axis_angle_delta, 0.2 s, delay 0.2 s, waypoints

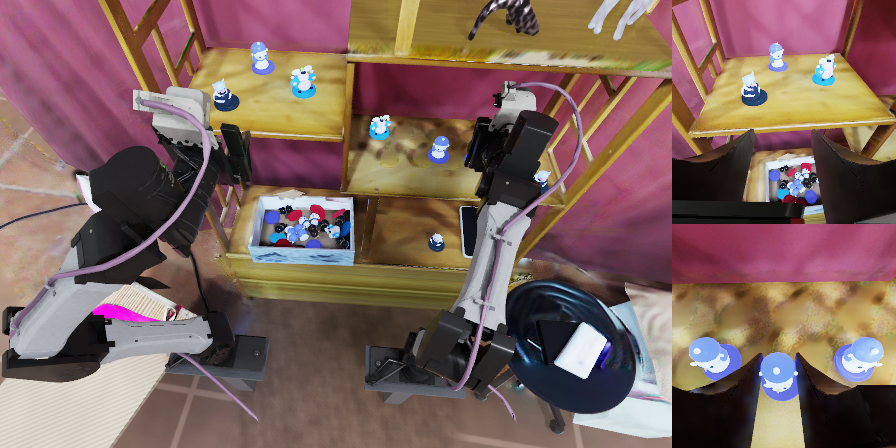R 378 -307 352, 95 2 -31, 1 -100 -1, 32. L 209 147 505, 99 -8 8, -8 -100 -1, 58. Camera -196 -47 900, 54 3 -84, 8 -100 1

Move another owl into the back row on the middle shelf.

right position: 1.2 -0.3 -0.4; rotation: -0.15 -0.70 0.70 1.2; gripper: 1.4
left position: 0.0 -0.1 0.0; rotation: -0.24 0.89 0.39 0.5; gripper: 5.8
